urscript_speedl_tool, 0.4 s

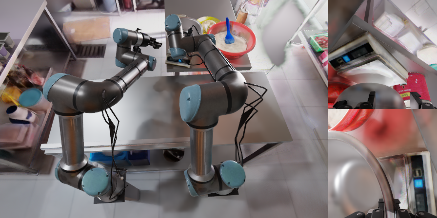R 86 799 904, 18 85 50, -28 53 -80, 14. L -55 793 912, 58 61 54, -68 0 73, 53. Camera 1056, -2 88 48, 100 2 0

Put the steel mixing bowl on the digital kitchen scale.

speedl(in_tool([0.000, 0.011, 0.018, 0.00, 0.00, 0.00]), a=5) # right
rq_move(255) # right
speedl(in_tool([0.000, 0.000, 0.000, 0.00, 0.00, 0.00]), a=5) # left
rq_move(101) # left
